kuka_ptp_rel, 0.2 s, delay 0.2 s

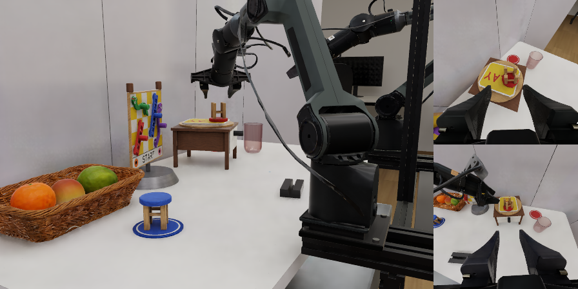R joints 2 44 -31 27 26 -33, 260 -249 278, 80 26 -54, 31 -95 0, 39. L joints -42 127 -109 -18 27 22, 440 -134 222, 48 -62 -63, -79 -61 0, 63. Camera -123 877 282, 48 -86 -18, -87 -49 0

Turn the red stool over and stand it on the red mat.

R: PTP_REL {A1 -1.20, A2 -1.15, A3 0.58, A4 -0.02, A5 0.86, A6 -0.56}
R: GRIP(40.2)
L: PTP_REL {A1 -0.45, A2 0.87, A3 -1.11, A4 0.83, A5 0.15, A6 -1.04}
